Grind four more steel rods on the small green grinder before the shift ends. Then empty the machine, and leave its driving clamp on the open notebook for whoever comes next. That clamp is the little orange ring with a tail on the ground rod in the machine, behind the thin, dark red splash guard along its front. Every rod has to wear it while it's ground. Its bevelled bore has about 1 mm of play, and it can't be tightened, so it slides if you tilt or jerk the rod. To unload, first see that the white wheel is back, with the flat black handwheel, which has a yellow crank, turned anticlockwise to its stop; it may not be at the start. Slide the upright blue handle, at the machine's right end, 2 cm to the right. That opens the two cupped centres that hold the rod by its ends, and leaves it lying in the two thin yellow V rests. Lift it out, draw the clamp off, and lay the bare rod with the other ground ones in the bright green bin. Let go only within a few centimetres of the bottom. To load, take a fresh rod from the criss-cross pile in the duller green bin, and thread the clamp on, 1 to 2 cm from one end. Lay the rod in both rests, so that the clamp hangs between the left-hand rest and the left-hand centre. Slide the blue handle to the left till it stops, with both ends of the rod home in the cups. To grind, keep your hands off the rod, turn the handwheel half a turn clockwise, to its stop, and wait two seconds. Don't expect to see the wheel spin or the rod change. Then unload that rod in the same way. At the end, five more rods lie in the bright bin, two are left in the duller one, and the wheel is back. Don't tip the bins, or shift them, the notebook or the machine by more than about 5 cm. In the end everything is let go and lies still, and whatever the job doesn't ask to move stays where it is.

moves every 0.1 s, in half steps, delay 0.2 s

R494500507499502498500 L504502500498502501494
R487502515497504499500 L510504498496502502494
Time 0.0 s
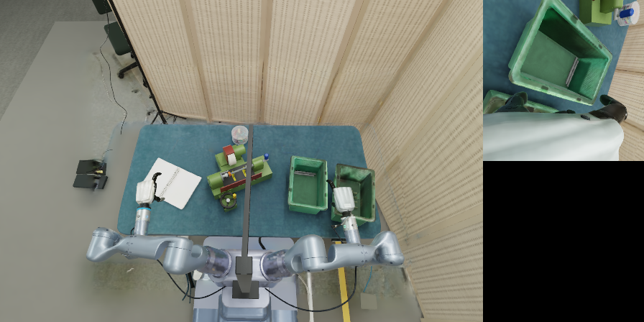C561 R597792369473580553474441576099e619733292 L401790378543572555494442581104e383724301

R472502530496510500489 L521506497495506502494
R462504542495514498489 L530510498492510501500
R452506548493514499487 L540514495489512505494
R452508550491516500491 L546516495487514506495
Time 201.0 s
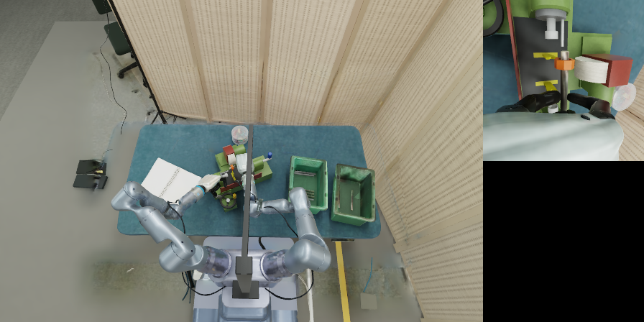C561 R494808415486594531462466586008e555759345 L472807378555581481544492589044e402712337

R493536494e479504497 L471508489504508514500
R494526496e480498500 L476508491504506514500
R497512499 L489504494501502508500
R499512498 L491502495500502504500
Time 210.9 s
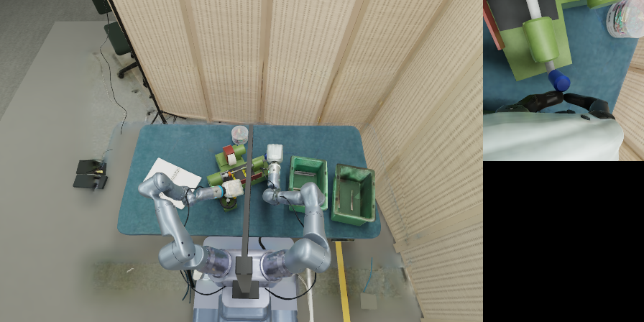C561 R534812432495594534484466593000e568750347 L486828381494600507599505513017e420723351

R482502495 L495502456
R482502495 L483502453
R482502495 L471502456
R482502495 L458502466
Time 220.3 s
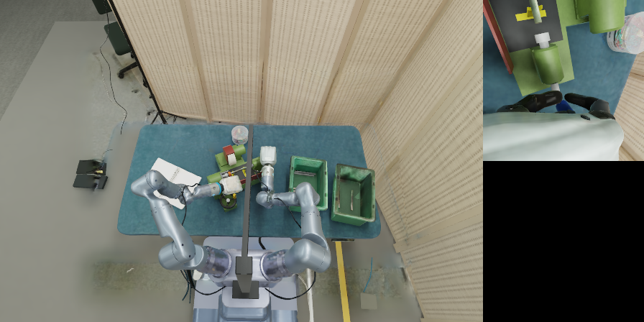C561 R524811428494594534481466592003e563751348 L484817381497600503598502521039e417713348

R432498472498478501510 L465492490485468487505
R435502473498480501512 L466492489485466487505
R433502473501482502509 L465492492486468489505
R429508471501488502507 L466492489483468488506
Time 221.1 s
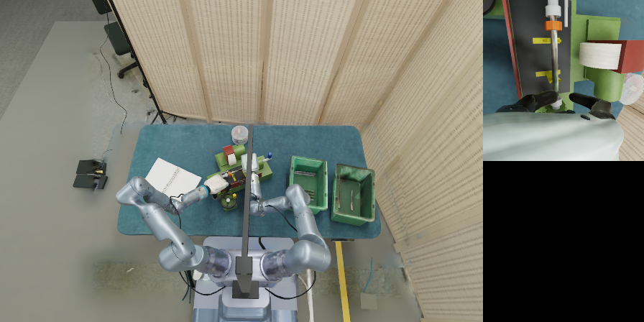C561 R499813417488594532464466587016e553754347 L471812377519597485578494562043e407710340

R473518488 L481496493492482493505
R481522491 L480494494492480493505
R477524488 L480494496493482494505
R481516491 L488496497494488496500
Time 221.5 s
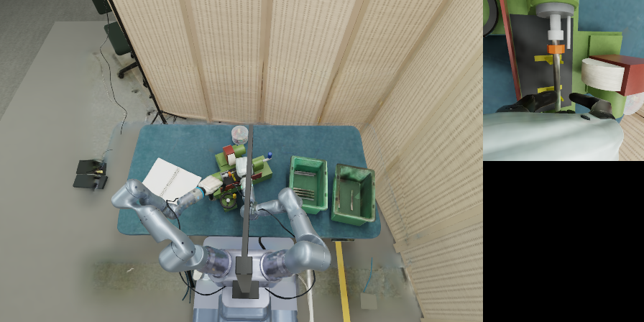C561 R494816415488594532464466587016e547757345 L467811375527595483568494573044e404710338

R487514495 L489498496494490496505
R489514496e481498498 L491498495496492495500
R491516495e481496498 L491500495497492497500
R493514494 L492498497497492497500
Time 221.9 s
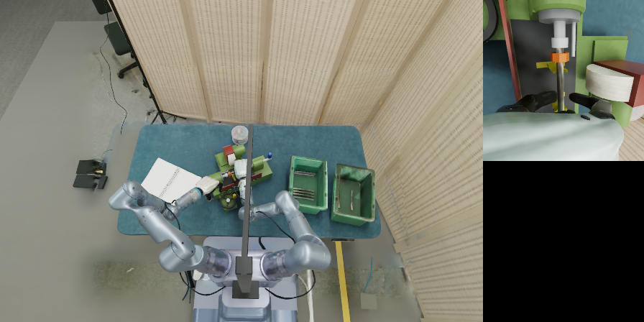C561 R491820414487594532465466587016e544760343 L464810375533593481560495580046e403709336

R494516496 L490498498497492497500
R491514495 L491500500497494499500
R491508495 L496500500
R492502497
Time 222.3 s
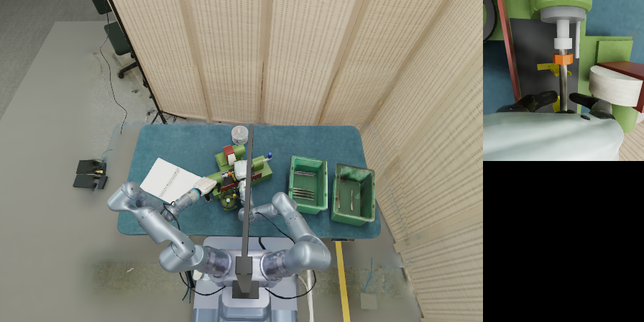C561 R491823414488594532464466587016e542760342 L462810374535592481555496583046e402708335

R492500497
R494500496
R494500496
R494500496
hold
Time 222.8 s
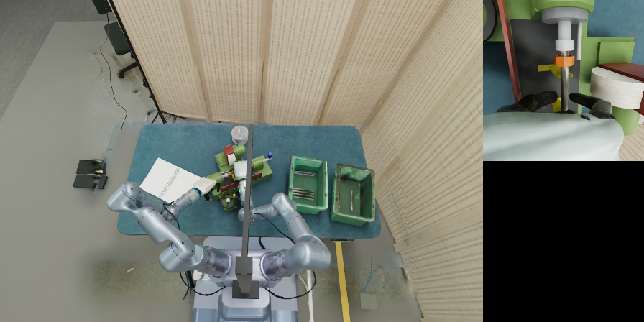C561 R491824414487594532464466587016e541761342 L462810374536592481555496584046e402708335

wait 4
R500500500500500500480
R500500500500500500480
R500502500500500500495
R500502500500500500495
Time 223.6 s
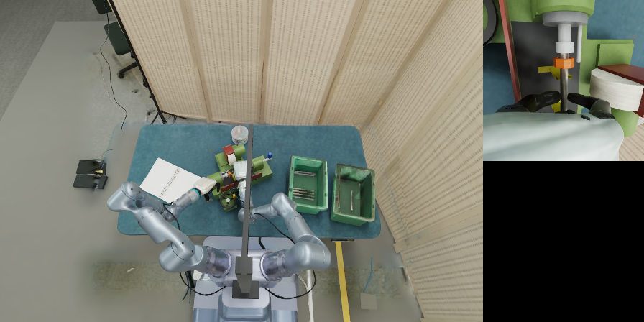C561 R490824414487594532464466586009e541761342 L462810374536591481555496584046e402708335

R500502500498500501495
R508500503 L511496504499496492500
R513500505 L519494507496492486500
R514494507 L533490516495490478500
R511490506 L545486521494486472500
R509474505 L547484522495484469500
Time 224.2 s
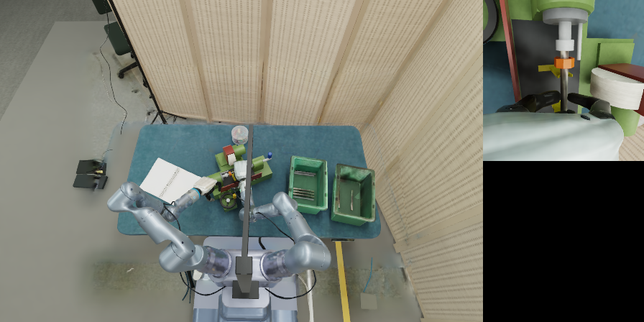C561 R491823414486594531463466587009e543760343 L465809375543588480550494586046e402710335

R507460506 L548484524492484468500
R511440510e511454524 L543486522494486472500
R516428510e517444527 L540488519496486476500
R517434512 L529490515495488480500
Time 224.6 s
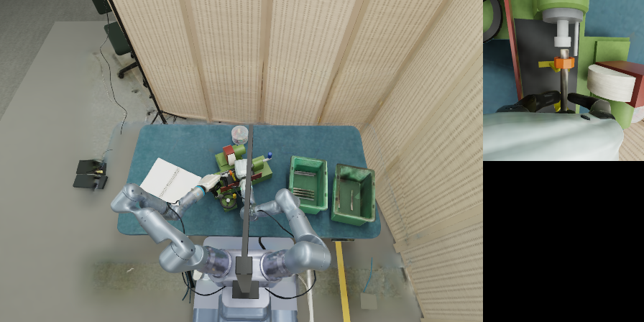C561 R492818414486594530463467587009e545756345 L475806380564575482538489592046e401716336

R524438513 L530490517495490480500
R532436512 L535488519495488478500
R536440517 L532490516495490480500
R546462505503508501495 L535488519496488476500
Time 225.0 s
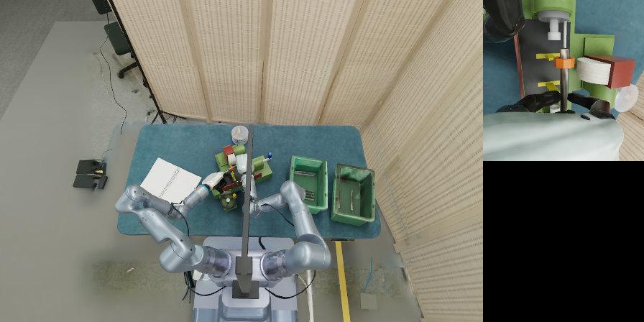C561 R495806415486594530462467587009e550746350 L482803383576563485529488595046e401722338

R558476491502510499495 L543486522494484472500
R568484489502512499495 L547484522493482470500
R569488488502512499495 L544482524492482468500
R569490486502512499495 L539482522494482468500
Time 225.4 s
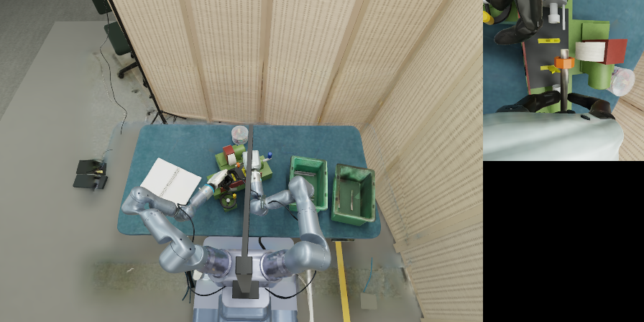C561 R504799414488594531466467588009e557740351 L490801386588547491517488598046e403730339

R567488487502512499495 L534484522494482468500
R567488487502510499495 L536486521492484468500
R566488485503510501495 L539484524493484470500
R568490485502512499495 L546484523493484470500
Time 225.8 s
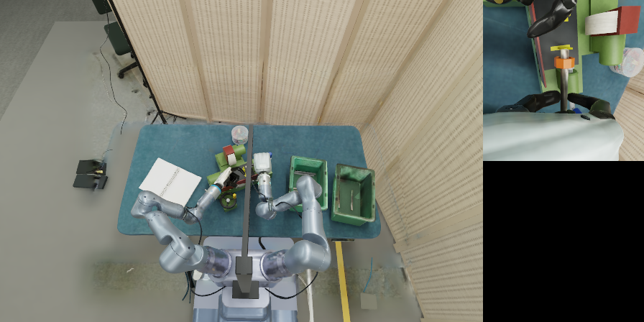C561 R516798411490594532472467590009e563739351 L498797390596527499503492600046e406740340

R568490485502512499495 L552484523493484470500
R568488485502510499495 L561488518495488478500
R568490485502510499495 L564492515497492488500
R541492494502508499495 L539496509
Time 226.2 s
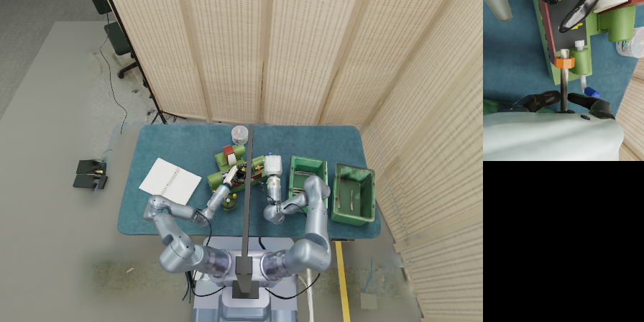C561 R530796406492594532479467592009e571738350 L508794395599504510490499599046e413752340

R533492496502506499495 L534498507
R534492493503506501495 L537500509
R539492493504508498496e525506488 L544498504
R531494495 L531500506
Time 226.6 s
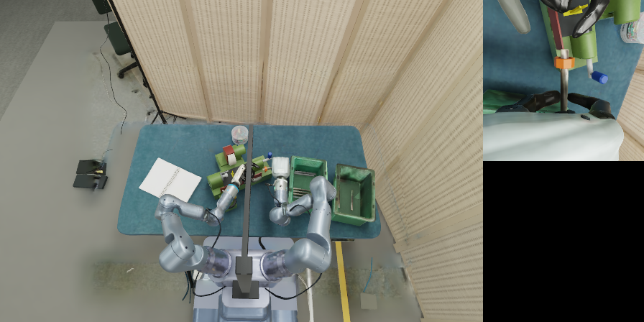C561 R538796404494594533483467593009e576737348 L518794397599500513487500599046e422757343

R523494496 L524500504
R521494497500504500496 L520498504
R517494499 L517500503
R517494499 L515500504
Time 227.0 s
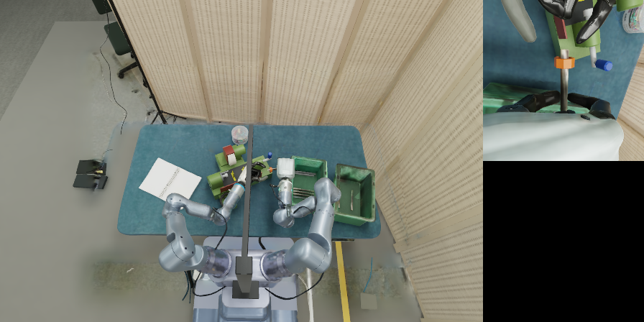C561 R544795402495594533485467593009e580738347 L524793398599500513487500599046e428758344

R517494499503504501496 L514500502
R517494499 L514498502
R515496500 L514500502
R511496500 L510500502
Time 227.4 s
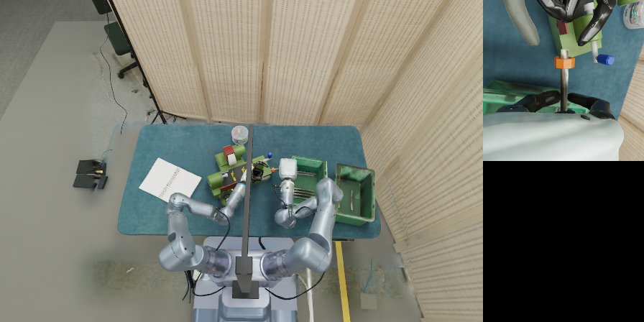C561 R546795401495594533487467593009e581737346 L527793398599500513487500599046e431759345

R505496502
R503496503
R505496502
R503496503
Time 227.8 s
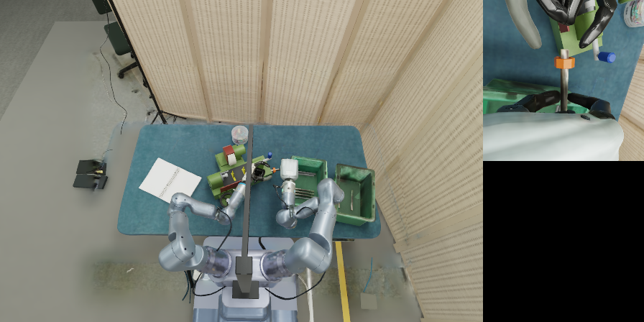C561 R547795401495594533488467593009e582737346 L529793398599500513487500599046e432759345

R503496503
R503496503
R503496503
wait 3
L510500502500500500494
L520500504500500500494
L521500503
L516500501
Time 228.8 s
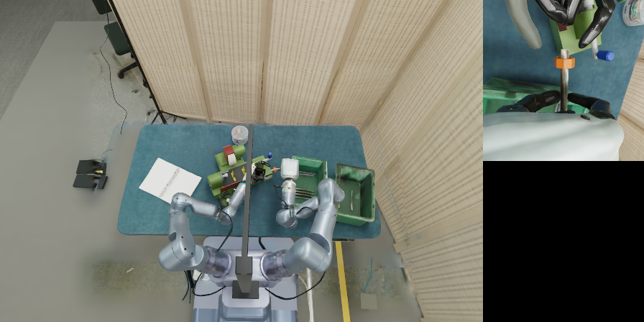C561 R548794401495594534488466593009e582737345 L530793399599500513487500599046e434759345

L514500502
L514500502
L516500501
L515500500e518490510
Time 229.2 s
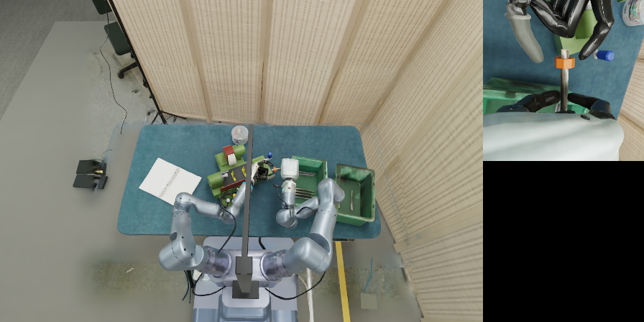C561 R548794401495594534488466593009e582737345 L533793400599500513487500599046e437760346

L511500500e513488509
L502502499501502502460
L496502502500500500460
L499502498500502500482
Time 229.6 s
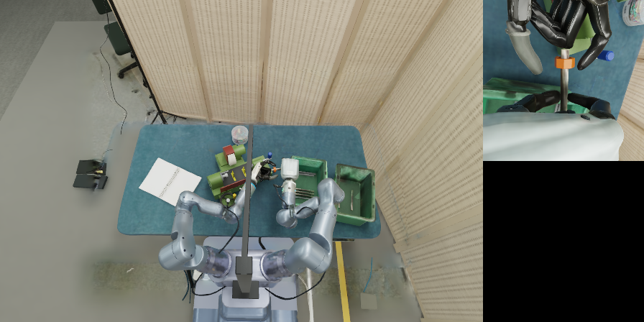C561 R548794401495594534488466593009e582737345 L536793400599500513487500599035e440759347

L501502497500502500482
L499502498500500500482
hold
hold
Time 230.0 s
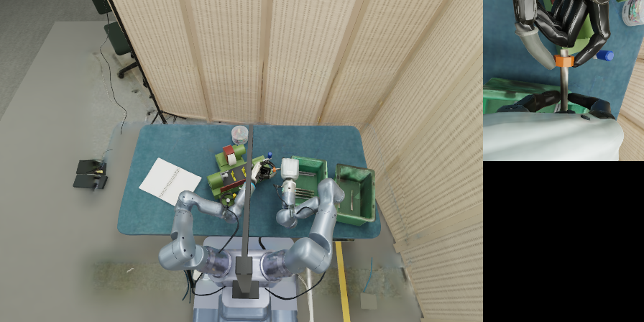C561 R548794401495594534488466593009e583737345 L536793400599500513487500599023e440758347

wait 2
R502502499
R504502500
R510500502 L493502499
R514498502 L484502499
R521498502 L464502494502502505490
R521498503 L448502493502504510490
R525504502497502499495 L435500497503504516490
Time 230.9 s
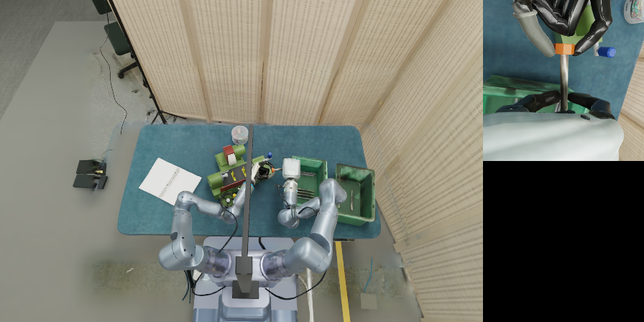C561 R550794401495594534488466593009e584736345 L533794399599500512488500599023e437758347

R524506500 L430498497505506522490
R530510498491504500495 L429498495504506524490
R533512496487504500495 L429498493504506524490
R536514497487506500495 L430496492504508523490
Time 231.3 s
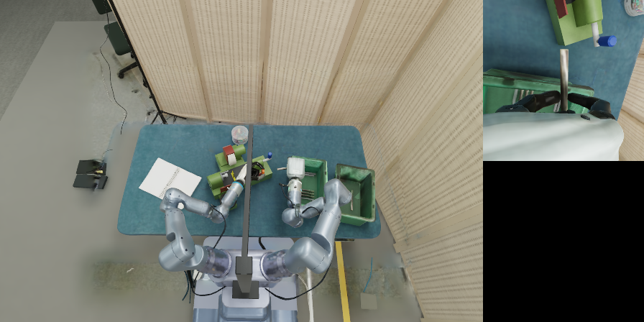C561 R556795402496595532489467594009e588734343 L520794397599513508492496600023e426751347

R536518497487508500495 L429498493504508524490
R536518497485508500495 L430500497506508524490
R539516498485508500495 L431502498504508524490
R539516498485508500495 L432506509505508526490e472436491
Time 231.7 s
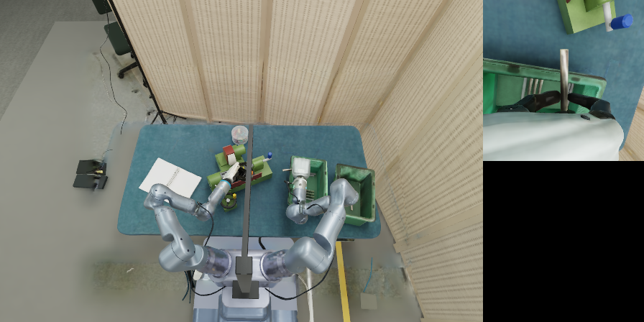C561 R562797401498597524493476597009e591729341 L507794396596528504498492600023e416740347

R538516496484506499495 L434510519506508528490
R538516496484506499495 L437516526507508530490
R539516498485508500495 L439516530508508527490
R539516498485508500495 L438516528506510528490
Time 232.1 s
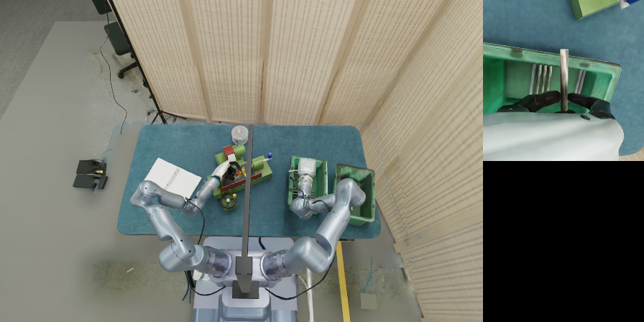C561 R571801401499599512498488599009e595722338 L492796398588548500506489599023e409727344

R538516496485508500496 L438516528506510528490
R531520497487508500496 L436514529506508528490
R527522497487506501496 L438516528506508528490
R516528497487506501496 L439516530506510528490
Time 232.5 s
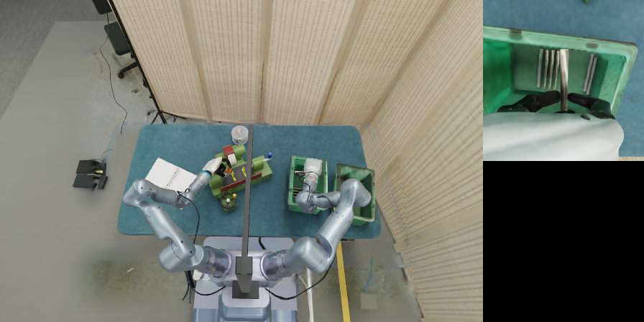C561 R579804400500600501504499600009e596718336 L479800403576564496515487598023e407719342

R513534499489506500496 L439516530506510528490
R501540497490504502496 L436514529509508529490
R498542496490504502496 L438514528509508529490
R497544499492504501496 L439514530506510528490
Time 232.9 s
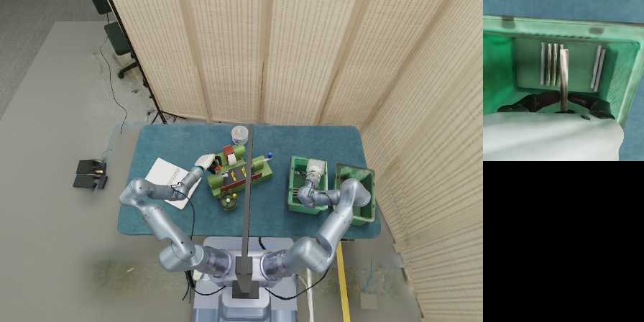C561 R583810400500600494509506599009e596719337 L466805408562579495524488596023e407715341

R497544499492504501496 L439514530506510528490
R497544497492504501496 L438516528506508528490
R495542498492506501496 L441518525505508526490
R497544497492504501496 L445528514506508524490
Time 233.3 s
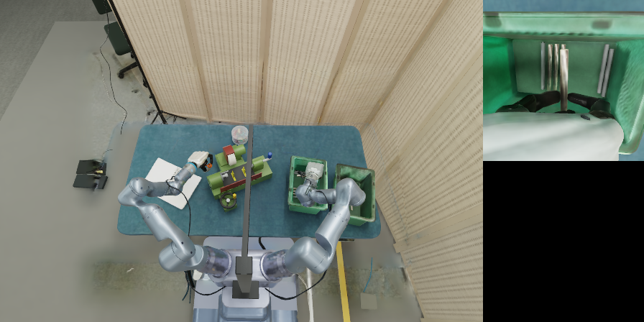C561 R583817400499599489512511599009e594723339 L454808413546589495532489594023e407713341

R497544497494502501496 L451540503505508520490
R498544496 L451550494501506517490
R498544496 L451548494504504518490
R498544496 L453550493506504517490
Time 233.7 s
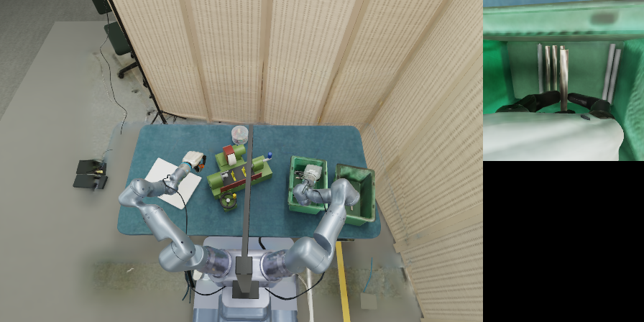C561 R583826401498599484515516598009e592729341 L443814416530595496539492592023e406716341

R497544497 L455548494505504515490
R497544497 L453548493503506516490
R499542498 L455546494503506516490
R498526496 L472528497502502510490
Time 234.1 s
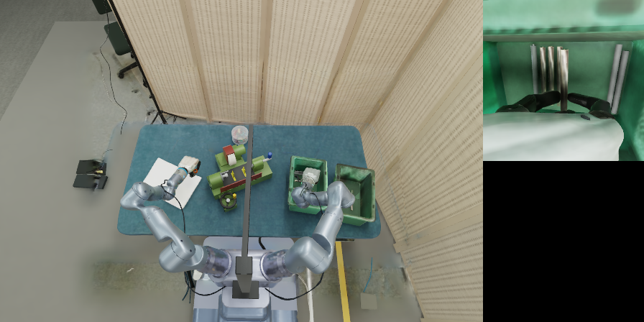C561 R583834400498599484515516598009e590736341 L433825414518598497543495590023e405723341

R498522496 L479522498503502507490
R500522500 L474522501504504509490
R498524496 L472526495502502510490
R497518497 L479518498503502507490
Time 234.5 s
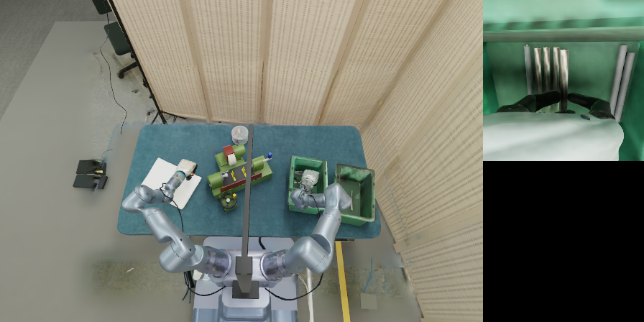C561 R583841401498599484515516598009e589741341 L426833412508600499546497589023e405730341

R499514498 L487514500
R499512498 L487512501502502504490
R499510498 L487510501
R499510498 L489508500502502504490
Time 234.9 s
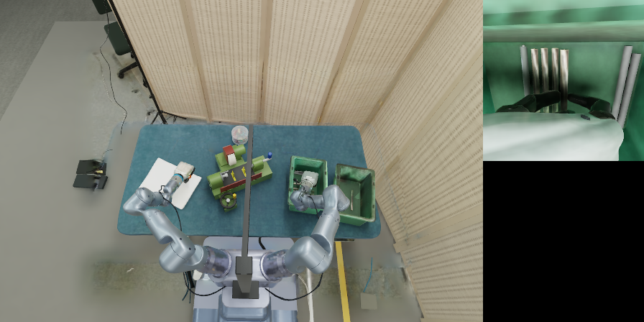C561 R583844400498599484515516598009e588744341 L422837411504600499547498588023e404733340

R499508498 L489508500502502505490
R499510498 L492508501
R499508498 L492506501502500504490
R499504498 L495502502
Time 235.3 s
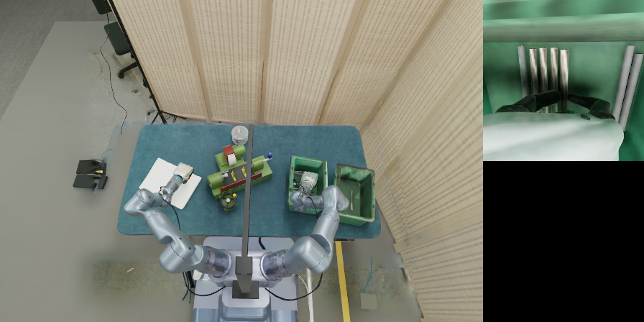C561 R583845400498599484515516598009e588745341 L420840411501600500549499587023e404735340

L500498504
L500496504
L500496504
L499498503
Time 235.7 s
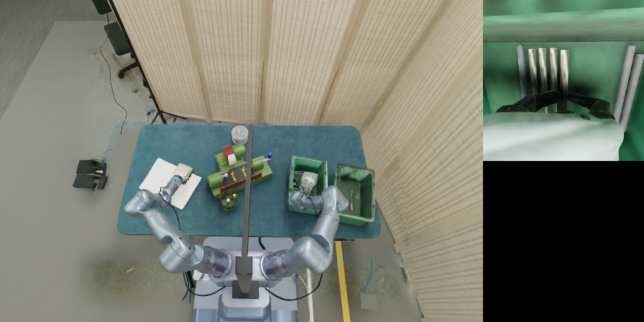C561 R583846400498599484515517597009e587746341 L419841411500600500548500587023e404737340

L499498503
L500496504
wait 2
L500506500
L500512500
L502518499
L499520498
L498520496
L498516496
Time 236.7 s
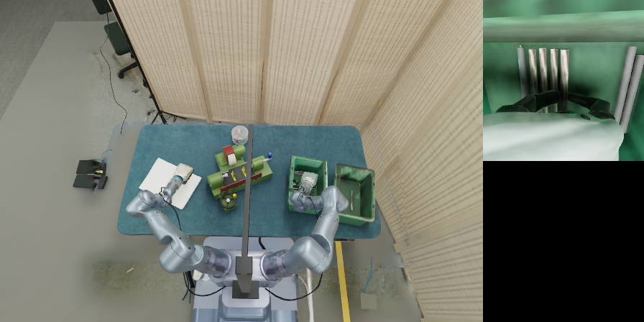C561 R583846400498599483515517597009e587746341 L419842412500600501549499587023e405738340

L499514498
L499516498
L500518496
L500512496
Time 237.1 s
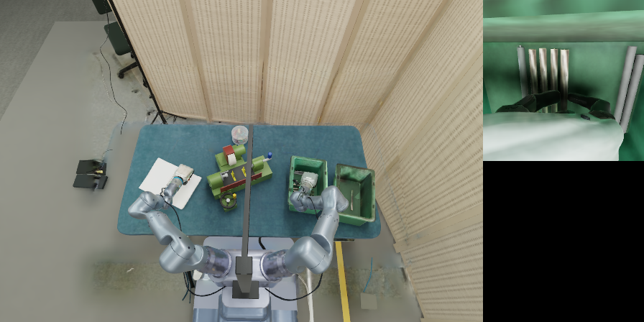C561 R583846400498599483515517597009e587746341 L419846412500600501549499587023e406742339

R500500500498500501517 L499504498499500498534
R500500500498500501517 L499502498499500498534
R501500502500502500507 L498504496498500501522
L498504496498500501506
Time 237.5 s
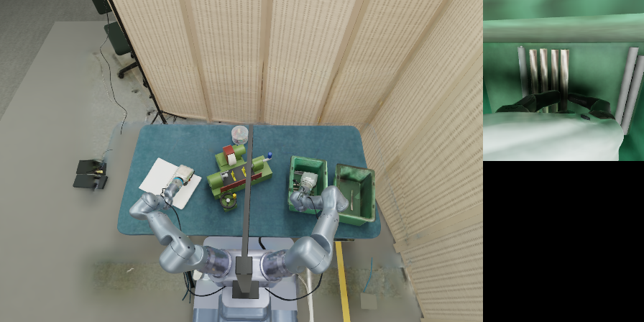C561 R582846400498598483515517597011e587746341 L419847412501600501549499587033e406743339

L500502496
hold
hold
hold
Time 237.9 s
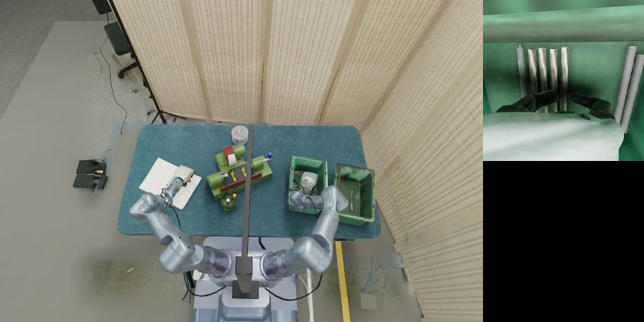C561 R583846400498599483515517597014e587746341 L419847411500600500549500587044e406743339

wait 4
R500482500 L500494500
R500466500 L500488500
R503444503 L501480502
R503432501 L501474502
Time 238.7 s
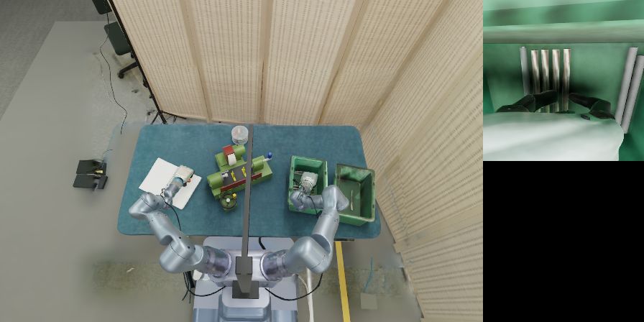C561 R582844400497598482515518597014e588743341 L419847411500600500549500587044e406742339

R503428503 L501472502
R503410503 L499458503
R503390501 L498442501503500497500
R500386504 L490434502503500492500
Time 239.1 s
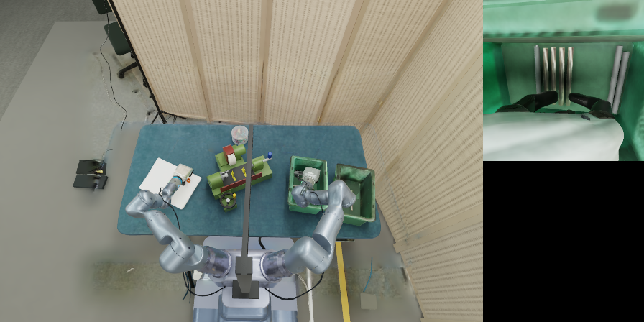C561 R582831400497598482515518597014e591732341 L418842411500600500549500587044e404737339

R494396501 L485436500502500490500
R473426499504500500500 L473438499505502491500
R458450499508500499500 L470440496505502487500
R442472493506500499500 L465440496505502487500
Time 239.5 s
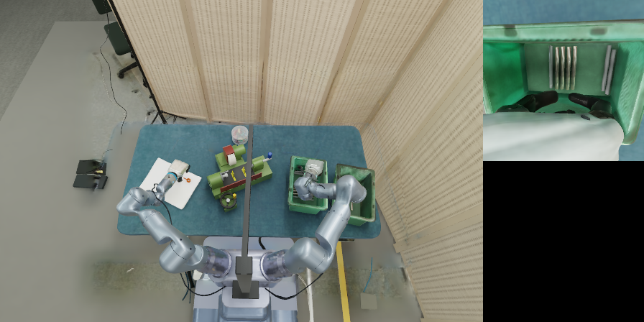C561 R581809400498599483515517597014e591715339 L416829411506600501548496588044e401726337

R436480494508500499500 L461440496506502489500
R430488492508500499500 L463446495507502490500
R431488494508500499500 L465452496507502490500
R431486494507498497500 L472460495505502491500
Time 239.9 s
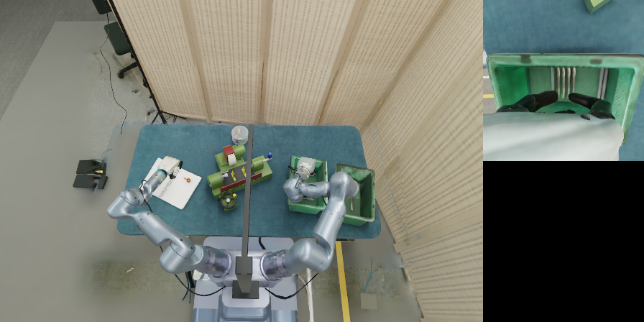C561 R568803399498599489516511598014e585714343 L409816410518598504547488587044e397720333

R436486494507498497500 L476468496502502495500
R461492496 L488482497
R471494498504502498500 L494494501
R471492498506502499500
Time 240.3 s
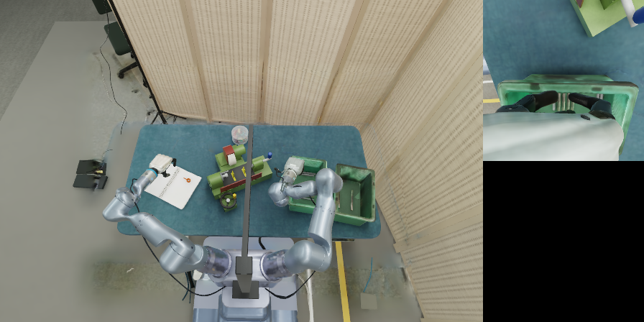C561 R555800398499600494515506599014e574717348 L404808409524597506547483587044e395717330

R463494497
R474494496
R484496499
R489496500504500498500
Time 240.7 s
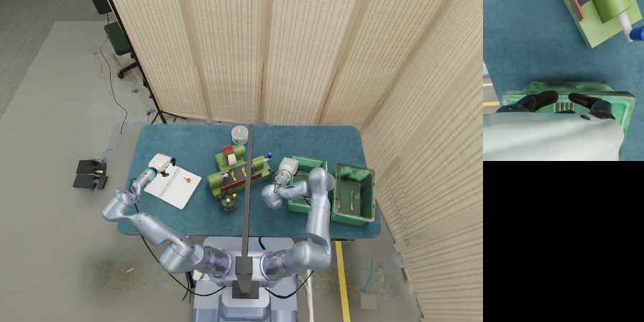C561 R549799398499600497515503599014e569719350 L404808409523597507547483586044e395717330

R489496500
R487496500
R488496499
R487498500502502499500
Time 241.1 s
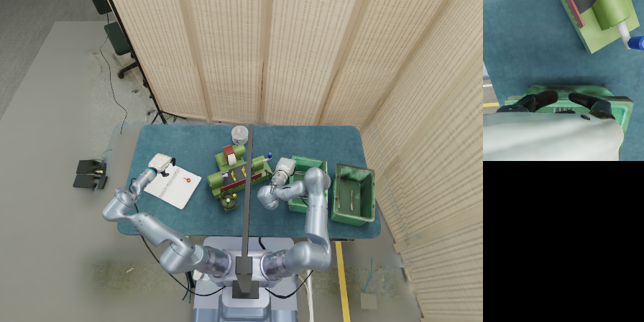C561 R546798398500600498515502599014e566719351 L404808409523597507547483586044e395717330

R487498500
R493498499
hold
hold
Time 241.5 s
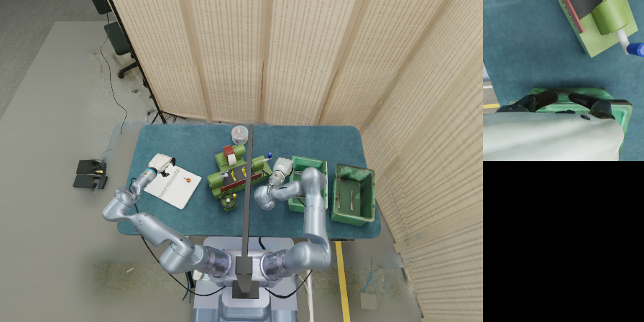C561 R543798398500600499515501599014e563720351 L404808409523597507547483586044e395717330

hold
hold
hold
hold
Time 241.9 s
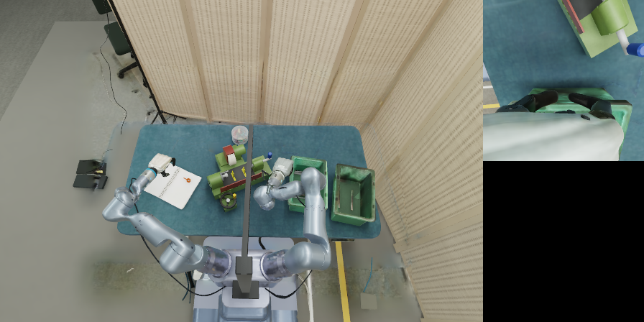C561 R543798398500600499515501599014e563720351 L404808409523597507547483586044e395717330

hold
hold
hold
hold
